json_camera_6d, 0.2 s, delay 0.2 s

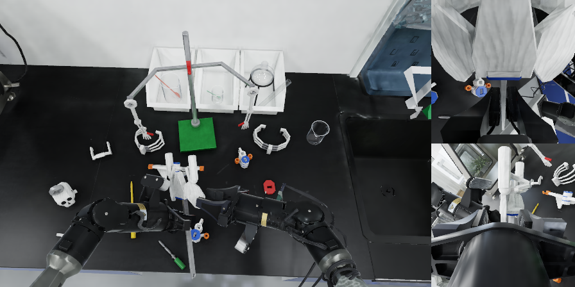R -19 121 622, -93 -18 33, 36 -18 91, 41. L -71 177 669, 68 19 71, 72 3 -70, 5. Camera 839, 0 -47 -88
{"right": {"position": [-0.019, 0.121, 0.622], "rotation": [0.100, -0.967, -0.233, 0.361, -0.182, 0.914], "gripper": 0.041}, "left": {"position": [-0.071, 0.177, 0.669], "rotation": [0.156, -0.981, 0.114, 0.716, 0.033, -0.698], "gripper": 0.005}}

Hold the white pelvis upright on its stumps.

{"right": {"position": [-0.032, 0.117, 0.623], "rotation": [0.102, -0.965, -0.240, 0.359, -0.189, 0.914], "gripper": 0.040}, "left": {"position": [-0.071, 0.177, 0.669], "rotation": [0.157, -0.981, 0.112, 0.716, 0.035, -0.698], "gripper": 0.000}}
